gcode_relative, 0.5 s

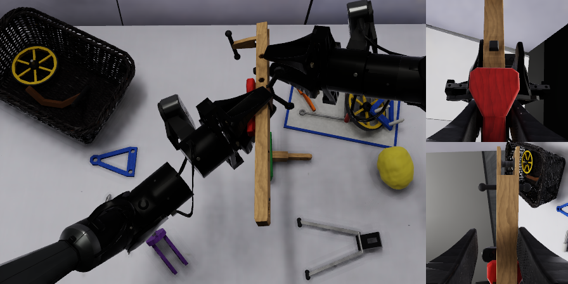R 422 -70 316, 33 89 -30, -11 -28 -95, 32. L 359 -49 310, 62 -77 15, 12 28 95, 25. Camera 28 14 931, 40 0 -92, 1 -100 0

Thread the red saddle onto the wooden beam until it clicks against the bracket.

T1 G91 G1 X-1.0 Y2.1 Z-2.3 A-0.3 B0.5 C0.3 S31.5
T2 G91 G1 X-3.2 Y-3.4 Z3.3 A0.0 B0.0 C-0.3 S0.0
